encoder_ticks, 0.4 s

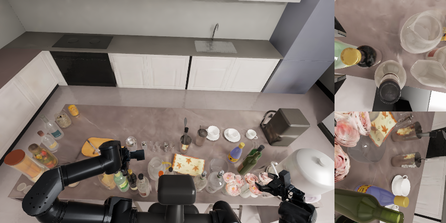R joints 44 -36 -76 -125 -27 49 77, 251 -532 259, 71 41 -57, 49 -87 -3, 107. L joints -4 125 23 -146 78 60 -49, 262 265 306, 2 -8 -100, -99 -17 -1, 55. Camera -115 47 1241, 67 -1 -74, 2 -100 3
2547,1637,1182,622,1739,2606,2921,107,2004,3466,2304,382,2936,2727,1490,55

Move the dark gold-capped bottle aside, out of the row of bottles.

2547,1637,1182,622,1739,2606,2921,107,2021,3461,2298,376,2938,2727,1513,54
